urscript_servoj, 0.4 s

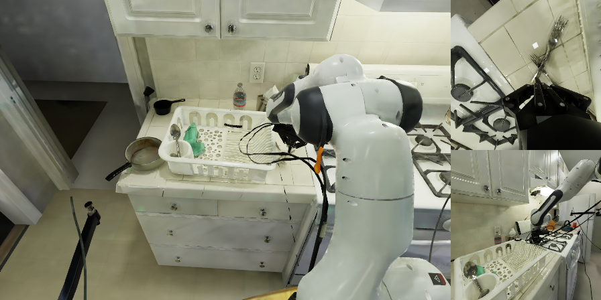R joints -3 36 -11 -103 9 138 26, 637 -151 42, 0 0 -100, 70 71 0, 0. Camera -88 273 837, 69 -14 -71, -19 -98 0
servoj([-0.0565, 0.6254, -0.1948, -1.7917, 0.1626, 2.4158, 0.4577])
rq_move(255)

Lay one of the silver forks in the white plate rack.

servoj([-0.0298, 0.6437, -0.2239, -1.7870, 0.1952, 2.4246, 0.7271])
rq_move(143)
